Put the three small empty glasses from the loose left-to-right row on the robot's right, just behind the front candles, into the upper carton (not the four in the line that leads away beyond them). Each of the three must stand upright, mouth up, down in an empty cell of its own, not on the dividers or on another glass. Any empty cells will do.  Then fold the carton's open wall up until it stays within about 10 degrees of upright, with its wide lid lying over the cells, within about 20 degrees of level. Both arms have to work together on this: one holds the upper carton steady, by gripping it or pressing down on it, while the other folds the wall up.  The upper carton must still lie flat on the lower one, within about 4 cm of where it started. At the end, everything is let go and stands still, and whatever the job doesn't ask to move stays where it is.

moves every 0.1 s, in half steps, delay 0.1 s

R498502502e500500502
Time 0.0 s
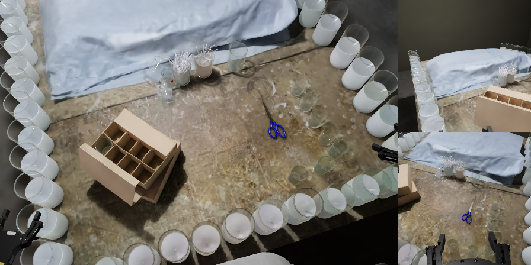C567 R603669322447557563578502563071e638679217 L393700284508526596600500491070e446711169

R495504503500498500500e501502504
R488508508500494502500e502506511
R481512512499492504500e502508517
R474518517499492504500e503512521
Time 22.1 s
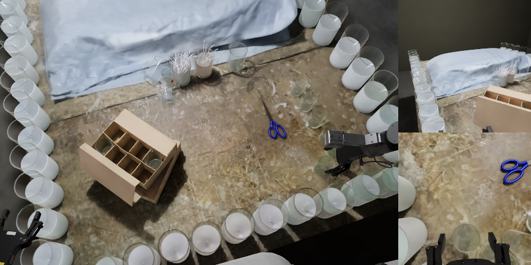C567 R602750334459591505512500599070e645656260 L393700284508526596600500491070e446711169

hold
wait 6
R500508500
R500514500
R500516498
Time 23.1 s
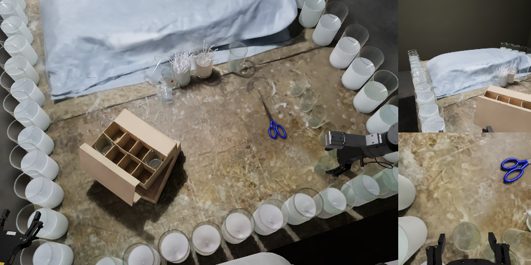C567 R602751334459591505512500599070e645656259 L393700284508526596600500491070e446711169

R500514498
R500512500
R498512500
R498510500
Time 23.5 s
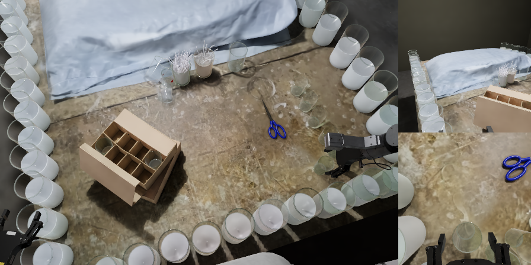C567 R603753334459591505512500599070e644656260 L393700284508526596600500491070e446711169

R498510500
R500510500
R500508498
R500508500
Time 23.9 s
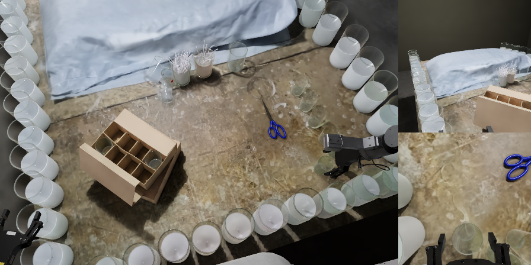C567 R603755334459591505512500599070e644656261 L393700284508526596600500491070e446711169

R498508500
R498508500
R498506500
R500506500
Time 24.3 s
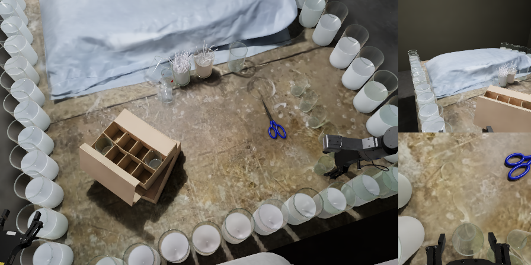C567 R603756334459591505512500599070e644657262 L393700284508526596600500491070e446711169

R500508500
R500508500
R498508500
R498506500
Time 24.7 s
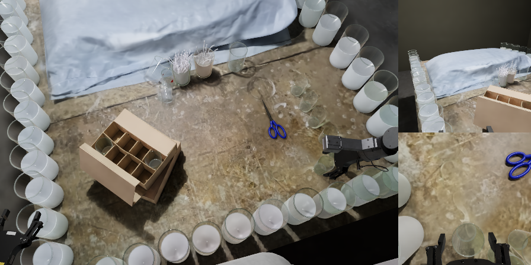C567 R603757334459591505512500599070e644657262 L393700284508526596600500491070e446711169

R498506500
R500504500
hold
hold
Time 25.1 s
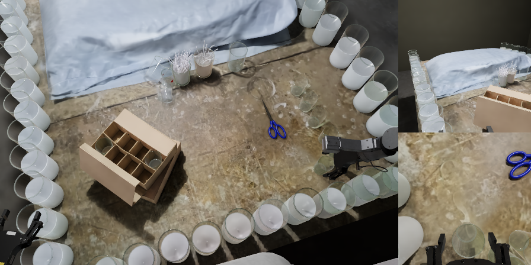C567 R603758334459591505512500599070e644657262 L393700284508526596600500491070e446711169

hold
R498500500500500500492
R498500500500500500492
R500500500500500500484
R500500500500500500484
R500500500500500500484
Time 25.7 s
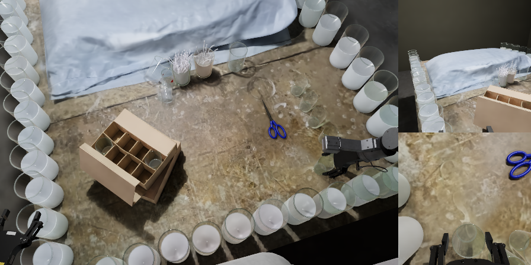C567 R603758334459591505512500599056e644657262 L393700284508526596600500491070e446711169

R498500500500500500484
R500500500500500500484
R500500500500500500492
R500500500500500500492
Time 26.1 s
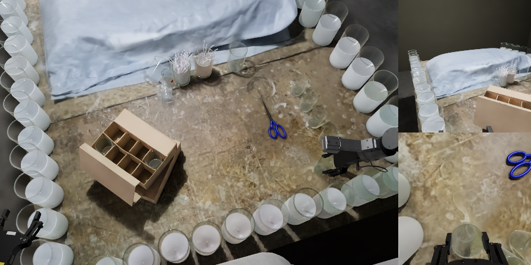C567 R603758334459591505512500599048e644657262 L393700284508526596600500491070e446711169

R500488500500500500492
R500476500
R501468504
R501466506
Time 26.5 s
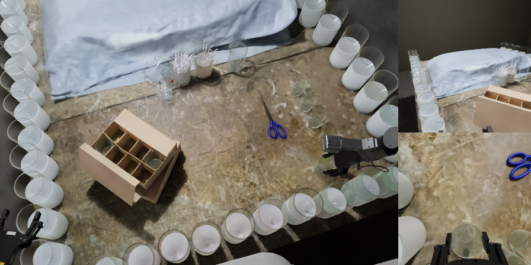C567 R602756333459591504512501599048e644657261 L393700284508526596600500491070e446711169

R501466504
R501468504
R501482504
R501492504
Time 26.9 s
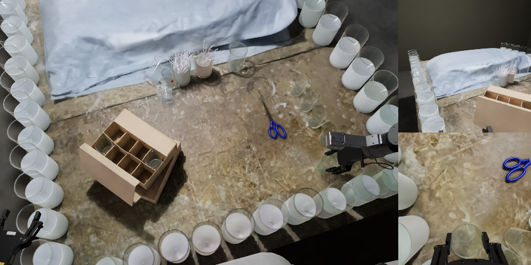C567 R602750333459591504512501599048e645656259 L393700284508526596600500491070e446711169

R502496502
R502498502
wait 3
R494496507e499500504
R475494521503504505490e497504514
R446492541504506509490e492508529
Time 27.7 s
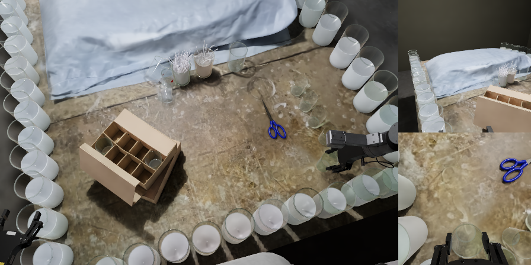C567 R602749335459591506513499599048e644656260 L393700284508526596600500491070e446711169

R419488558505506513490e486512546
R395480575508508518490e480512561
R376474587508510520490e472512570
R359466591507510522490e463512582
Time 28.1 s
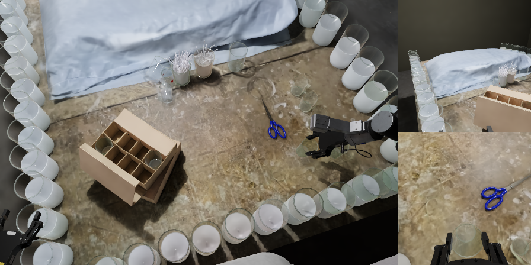C567 R584746348450585513520497598044e641658269 L393700284508526596600500491070e446711169

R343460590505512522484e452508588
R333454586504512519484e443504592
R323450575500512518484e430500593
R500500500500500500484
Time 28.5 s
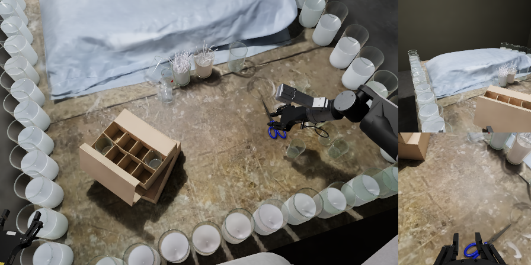C567 R552737367439576522532498595024e633660285 L393700284508526596600500491070e446711169

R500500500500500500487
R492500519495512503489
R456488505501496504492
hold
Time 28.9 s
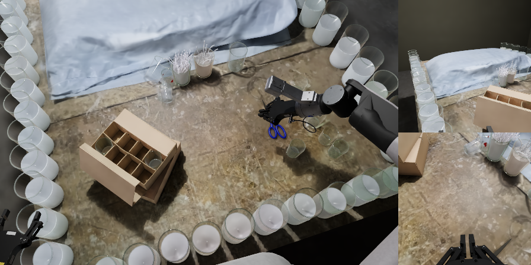C567 R547735369438575523533498594002e630659289 L393700284508526596600500491070e446711169

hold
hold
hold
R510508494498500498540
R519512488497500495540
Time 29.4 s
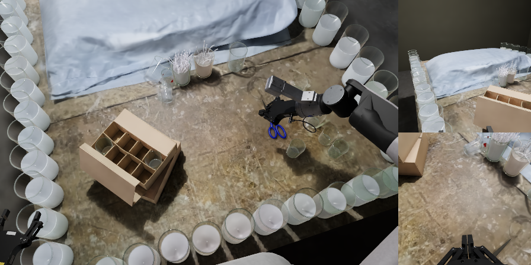C567 R548735369438575523533498594005e630659288 L393700284508526596600500491070e446711169

R524512483497500495540
R524510483499500496540
R524510485497500495528
R522510484497500495515
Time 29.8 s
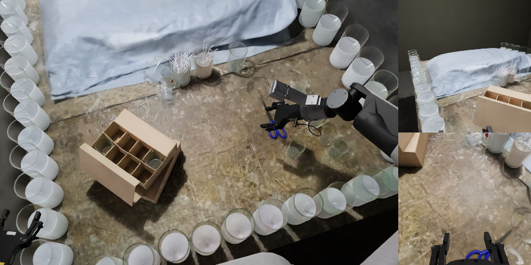C567 R553738366441577522533498594061e632659286 L393700284508526596600500491070e446711169

R520508486
R521510486498498498500
R524510485497498495500
R524512485
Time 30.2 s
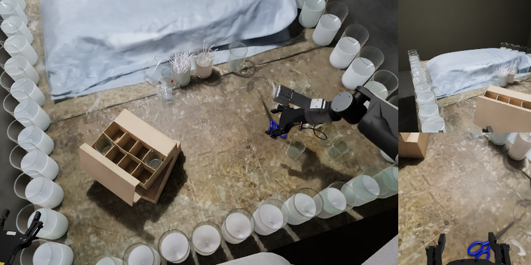C567 R557740363443579520532499595070e633659284 L393700284508526596600500491070e446711169

R524510485499500496500
R524510485497500495500
R522510484497498495500
R521510486
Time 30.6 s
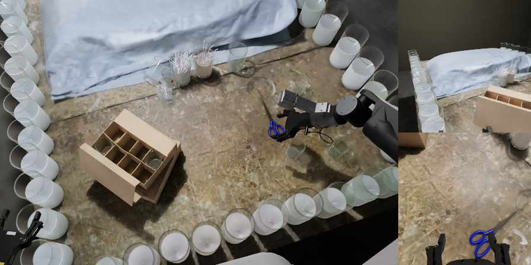C567 R562742360445581519532499595070e635659282 L393700284508526596600500491070e446711169

R521510486498500498500
R522510484497500495500
R522512482497500495500
R522510484497500495500
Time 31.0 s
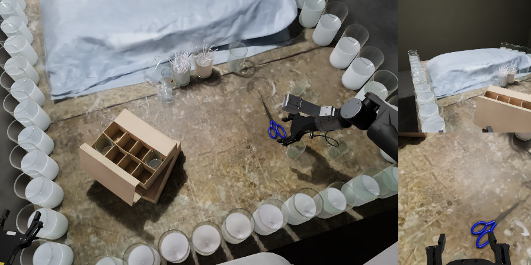C567 R567744357447583518531499595070e636658279 L393700284508526596600500491070e446711169

R524510485
R521510486499498496500
R520510486
R510506490
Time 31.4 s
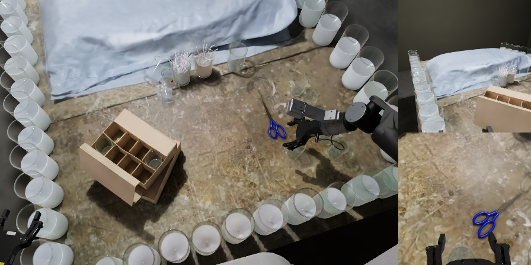C567 R571746355450585517530499595070e638658277 L393700284508526596600500491070e446711169

R512506490497500497500
R513508489
R514506491
R512506490498500498500
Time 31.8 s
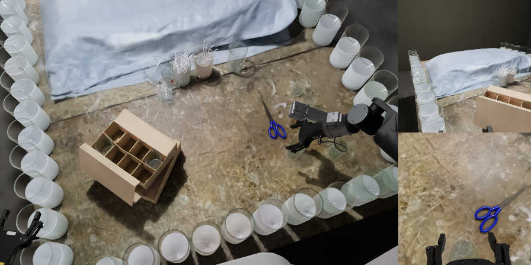C567 R574747353451586516530500595070e638658276 L393700284508526596600500491070e446711169

R510506490
R508506490
R510506492498500498500
R510506492
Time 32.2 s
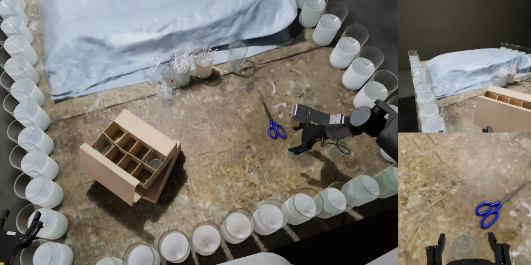C567 R576748352452587515530500595070e639658275 L393700284508526596600500491070e446711169

R508504493
R508504493498498498500
R506504493
R503502497
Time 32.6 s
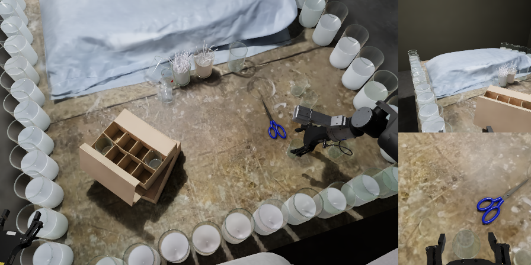C567 R578749351453587514530500595070e639658274 L393700284508526596600500491070e446711169

R505502497
R505504495
R505504495
R505504495
